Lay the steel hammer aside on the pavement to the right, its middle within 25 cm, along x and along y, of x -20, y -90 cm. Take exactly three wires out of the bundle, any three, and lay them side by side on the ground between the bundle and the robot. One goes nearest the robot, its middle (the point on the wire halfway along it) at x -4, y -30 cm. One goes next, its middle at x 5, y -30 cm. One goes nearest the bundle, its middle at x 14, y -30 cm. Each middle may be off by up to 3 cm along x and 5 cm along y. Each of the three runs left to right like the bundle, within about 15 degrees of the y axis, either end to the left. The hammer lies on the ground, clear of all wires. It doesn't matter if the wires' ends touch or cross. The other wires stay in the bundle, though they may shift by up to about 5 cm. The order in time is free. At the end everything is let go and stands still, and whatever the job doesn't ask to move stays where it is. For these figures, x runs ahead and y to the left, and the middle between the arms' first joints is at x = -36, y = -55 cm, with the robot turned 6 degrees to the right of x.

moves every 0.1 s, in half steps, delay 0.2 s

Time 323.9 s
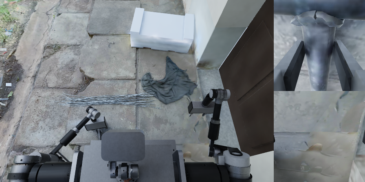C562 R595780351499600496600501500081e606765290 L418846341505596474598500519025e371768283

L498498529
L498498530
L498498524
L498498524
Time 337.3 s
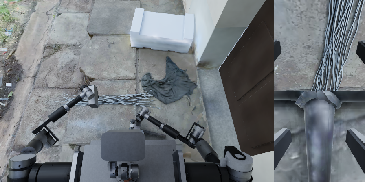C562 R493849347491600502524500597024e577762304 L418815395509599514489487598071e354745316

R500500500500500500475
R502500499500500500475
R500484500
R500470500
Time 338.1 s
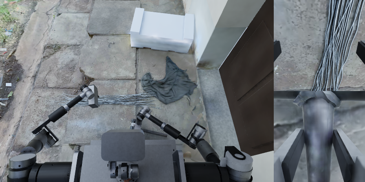C562 R497841347493600501523500597025e580763303 L418815395509599514489487598071e354745316

R515472505
R503494503e499504492
Re497504491
hold
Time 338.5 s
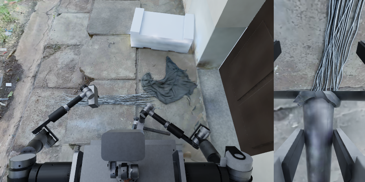C562 R500835348493600502524500597025e583763303 L418815395509599514489487598071e354745316

hold
hold
R508500504e504504494
R535504515499500503490e518510479
R572510527498500505490e537518461
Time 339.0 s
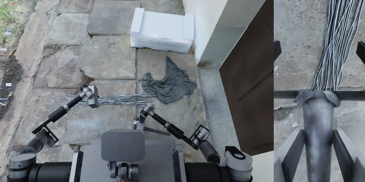C562 R501835348492600501523500597025e584765300 L418815395509599514489487598071e354745316

R608516533e548524446
R641522535e556522437
R658526529e559520434
R659526520501504497490e556514437
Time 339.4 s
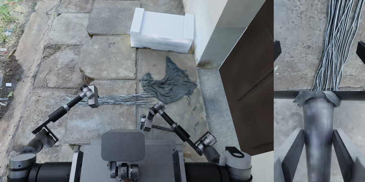C562 R522838355490600501522502597025e592768291 L418815395509599514489487598071e354745316

R638520511e545508449
R589510504501502497490e527504469
R532504499e508502488
hold
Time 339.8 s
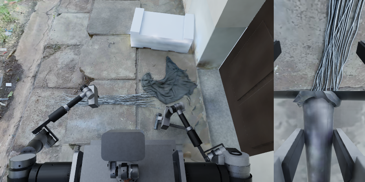C562 R550842358492600502524500597025e600770281 L418815395509599514489487598071e354745316

hold
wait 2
R502512499
R500524500
R499528498
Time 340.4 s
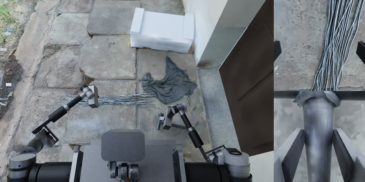C562 R550843358492600502524500597025e601771280 L418815395509599514489487598071e354745316

R499522498
R502518499
R502516499
R499508498497500499521
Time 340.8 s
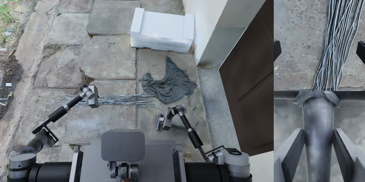C562 R550847358492600502524500597025e601771279 L418815395509599514489487598071e354745316

R500502500497500499521
R498500501500500500514
hold
hold
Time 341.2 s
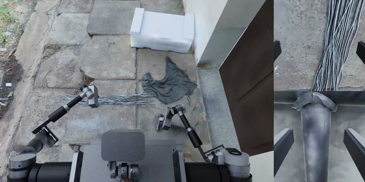C562 R550848359492600502524500597045e600771280 L418815395509599514489487598071e354745316

R502502499
R502468499
R502432499
R501432502
R501440502
R501442502
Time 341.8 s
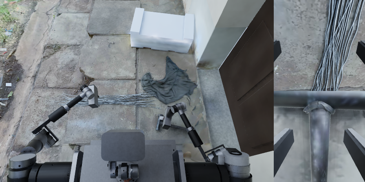C562 R549839358491600501524501597045e601770281 L418815395509599514489487598071e354745316

R501444502
R501470502
R501494502
hold
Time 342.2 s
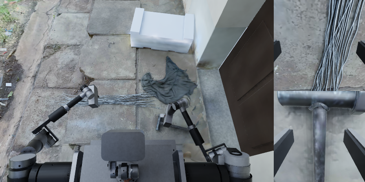C562 R548826359491600502523500597045e602770283 L418815395509599514489487598071e355745316

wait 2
L500506513e506500504
L496518542e523496517
L493526569e538492529
L493528575e547490534
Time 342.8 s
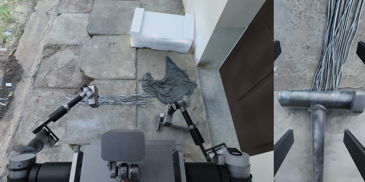C562 R549826359491600502523500597045e602769283 L418817397509599514489487598071e356745317

L494526564e543488531
L496518540e529492521
L499506515e511496507
hold
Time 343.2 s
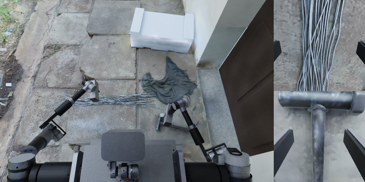C562 R549826359491600502523500597045e602769283 L416823412509599514488487598071e365743323

hold
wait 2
L515510501e511502502
L552534502499494498500e544506509
L592558500497486497500e578506516
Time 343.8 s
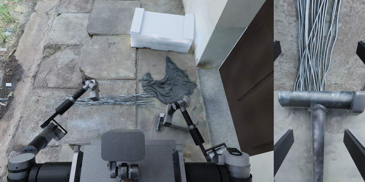C562 R549826359491600502523500597045e602769283 L417823412509599514488487598071e368743324

L611564493495486498500e596504518
L603554490497490497500e590500514
L569534492499494498500e560498508
L528514496e527498503
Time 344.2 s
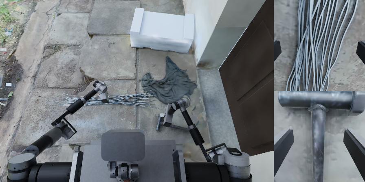C562 R549826359491600502523500597045e602769283 L435835412509599513479489597071e381744327

L506500500
hold
hold
hold
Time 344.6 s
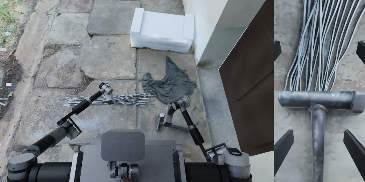C562 R549826359491600502523500597045e602769283 L442838411510599513478489597071e388744328

L501512502500500500460
L501522504500500500460
L497524503498498501465
L501522504500498500478
L501524504500500500495
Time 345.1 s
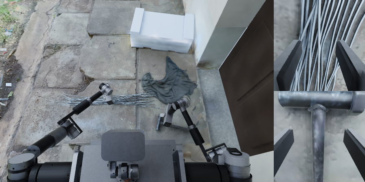C562 R549826359491600502523500597045e602769283 L441841412509599513477489597023e390743328

L501524504
L501520504
L503520503
L503514501
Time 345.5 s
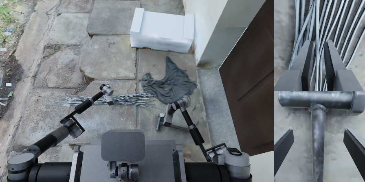C562 R549826359491600502523500597045e602769283 L441847413509599513477489597009e394742329

L502508499
L501504502500500500490
L501500502500500500490
hold
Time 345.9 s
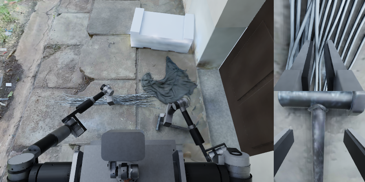C562 R549826359491600502523500597045e602769283 L441848414509599513476489597002e396741330

hold
hold
L500492500
L500484500
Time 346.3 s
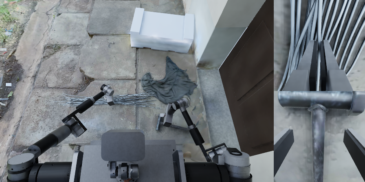C562 R549826359491600502523500597045e602769283 L441848414509599513476489597002e396741330

L502464499
L498446501
L493448488
L490456474
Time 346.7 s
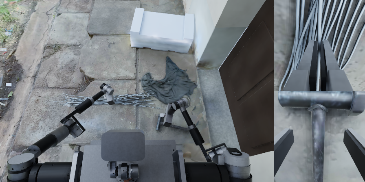C562 R549826359491600502523500597045e602769283 L442843413509599513477490597002e393742329

L488462466
L486462467
L491480482
L499498496
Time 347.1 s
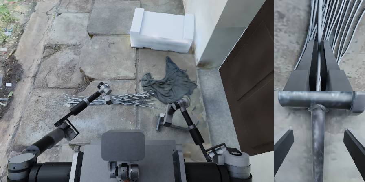C562 R549826359491600502523500597045e602769283 L440831407510599513477490597002e383746325

hold
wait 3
L494510483e491512486
L478534440e464538449
L458556392498502501498e439562410
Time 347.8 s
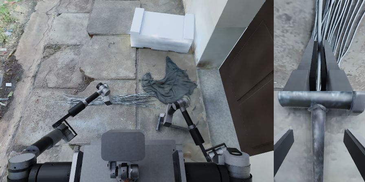C562 R549826359491600502523500597046e602769283 L439831406510599513477489597002e379748322

L450562363498504501498e428566386
L453546372500504500498e431550389
L469528411e453530424
L488512462e482510468
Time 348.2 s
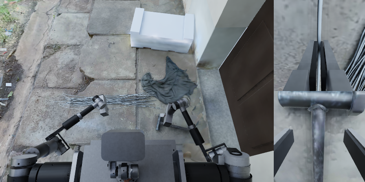C562 R549826359491600502523500597046e602769283 L430842380510599513480489597002e368758305

L495504491
hold
hold
hold
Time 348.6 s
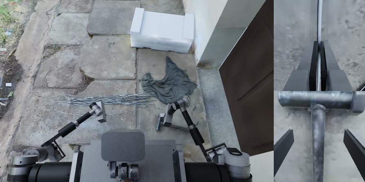C562 R549826359491600502523500597046e602769283 L428844376510599513480489597002e364761298

hold
L502510499
L502524499500496500498
L502528499500494500498
L502526499e532518477
L501520497e532520477
L505518496
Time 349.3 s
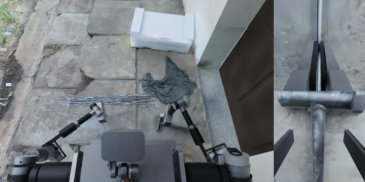C562 R549826359491600502523500597046e602769283 L428848377509599514477488597002e366762297

L502510499500498500514
L500502500500498500514
L500500500499500498505
hold
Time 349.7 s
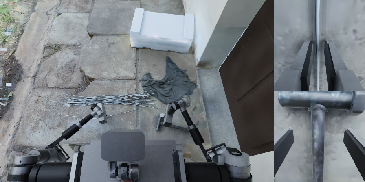C562 R549826359491600502523500597046e602769283 L428851376509599514477489597015e369764294

hold
hold
L500464500500500500540
L500430500500500500540
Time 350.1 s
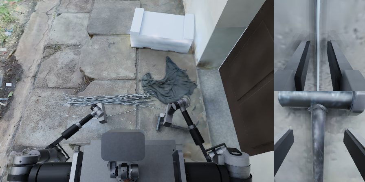C562 R549826359491600502523500597046e602769283 L428851376510599514476489597015e369764294

L499428522500500500529e509498507
L499434537500500500516e521496518
L499436543
L496436542
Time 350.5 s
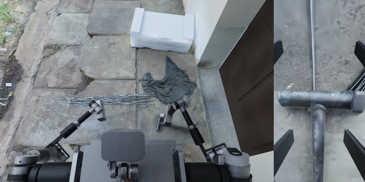C562 R549826359491600502523500597046e602769283 L427837379509599512476490597071e369763297

L499462526
L501490508
hold
hold
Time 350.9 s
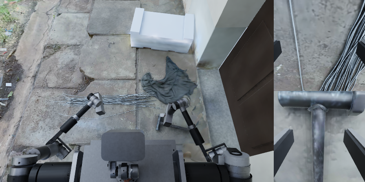C562 R549826359491600502523500597046e602769283 L427828385509599514476489596071e371760303

L540500517505504496500e509490520
L624498552514514491500e529468568
L669494570519522489500e543446599
L631490554516518492500e538452580
L547494523506508500500e517476534
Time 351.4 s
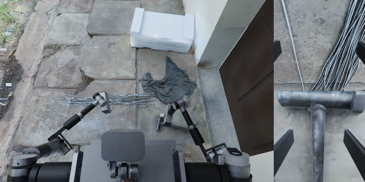C562 R549826359491600502523500597046e602769283 L449828394517596521484482597071e374757310

L508496505
hold
hold
hold
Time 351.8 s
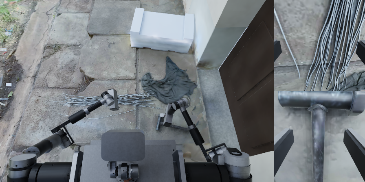C562 R549826359491600502523500597046e602769283 L456827397519596523488479597071e379752318

L502508510e508498504
L504524535e528494513
L508540557e549486524
L510548562e560480529
L512540549e556480526
L507524530e538486516
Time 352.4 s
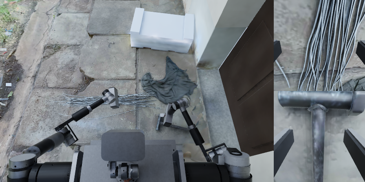C562 R549826359491600502523500597046e602769283 L456835405518596523488479597071e384750321

L504510511e515494507
hold
hold
hold
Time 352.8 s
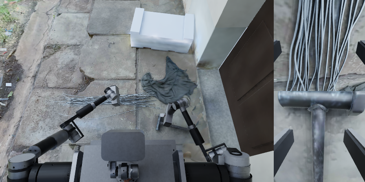C562 R549826359491600502523500597046e602769283 L457839411518596523487480597071e392747324

hold
L504510505500498500460
L505520509500498500460
L507522508500498500470
L508522510500498500483
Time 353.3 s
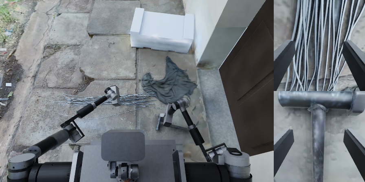C562 R549826359491600502523500597046e602769283 L458842412518596523486480597031e394747325

L509522512
L509522512
L507520508
L504520505
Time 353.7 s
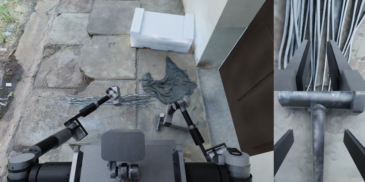C562 R549826359491600502523500597046e602769283 L460846414518596523486479597014e399745326

L503512503
L503508501
L503504501500500500485
L500500500500500500485
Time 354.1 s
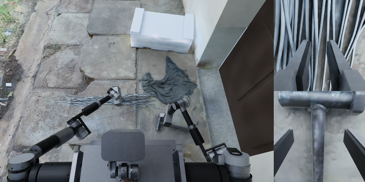C562 R549826359491600502523500597046e602769283 L461849415518596523486479597014e403743328

hold
hold
hold
L500492500
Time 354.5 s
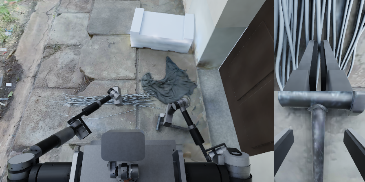C562 R549826359491600502523500597046e602769283 L461850415518596523486479597002e404742328

L500484500
L500462500
L500444500
L495450487
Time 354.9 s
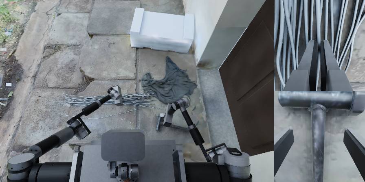C562 R549826359491600502523500597046e602769283 L462845415518596522486480597002e401744327

L492460473
L494462466
L492462467
L495480481
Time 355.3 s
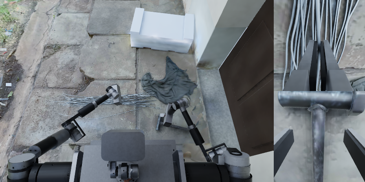C562 R549826359491600502523500597046e602769283 L461836411518596523486480597002e394747325

L499496496e501508491
Le507506495
hold
hold
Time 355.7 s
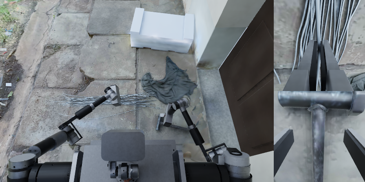C562 R549826359491600502523500597046e602769283 L459832408518596523485479597002e389749322

hold
L497506486e495506493
L491522452496500500498e479524472
L481540407491500499498e462544444
L473546369489500500498e446556418
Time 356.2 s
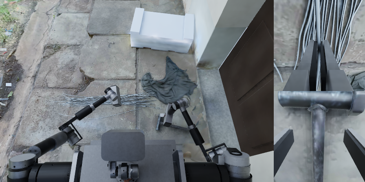C562 R549826359491600502523500597046e602769283 L460832405519596523486480597002e388751319

L469546345489500500498e438556401
L468538339489498500498e436550396
L469526347489498500498e443538402
L476514377491500499498e454526421
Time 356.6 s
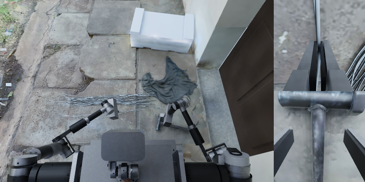C562 R549826359491600502523500597046e602769283 L453842373519597515485488598002e376762301

L484508421494500500498e471514451
L493504469e489504481
L500502494
hold
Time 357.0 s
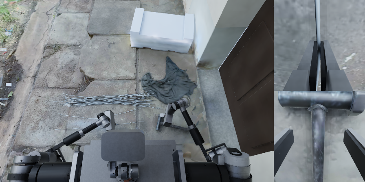C562 R549826359491600502523500597046e602769283 L450844355519598510485493599002e369767289

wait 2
L492510501
L487520499
L484522497e518516463
L484522497e526520456
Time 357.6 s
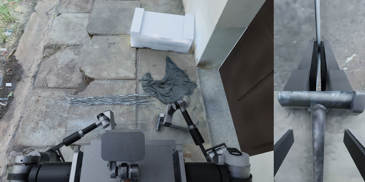C562 R549826359491600502523500597046e602769283 L450845355519598511485492599002e369767288

L490520495
L495516498
L498516501
L500510500500500500514e520508484
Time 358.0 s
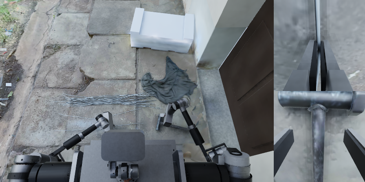C562 R549826359491600502523500597046e602769283 L446850355519598510485493599002e372769282

L500502500500500500514e517508483
L502500499499500498505
hold
hold
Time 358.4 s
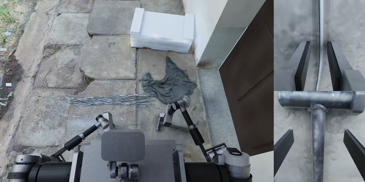C562 R549826359491600502523500597046e602769283 L446851355519598510485493599015e373770280

hold
L500466500500500500540
L500430500500500500540
L501426521502500499530
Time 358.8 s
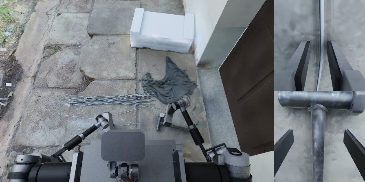C562 R549826359491600502523500597046e602769283 L446848354519598510485493599042e373770281

L497434537500500500516e520498518
L496436542e525498523
L501436542
L499462526
